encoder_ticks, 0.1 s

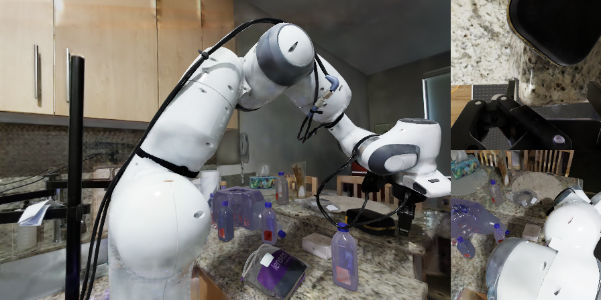R joints -7 28 -12 -101 36 144 44, 714 -177 163, 38 15 -91, 92 4 39, 79. Camera -80 -289 404, 61 79 3, 79 -61 -3
1973,2366,1916,897,2460,3684,2546,79

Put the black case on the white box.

1876,2324,2015,823,2643,3728,2264,84
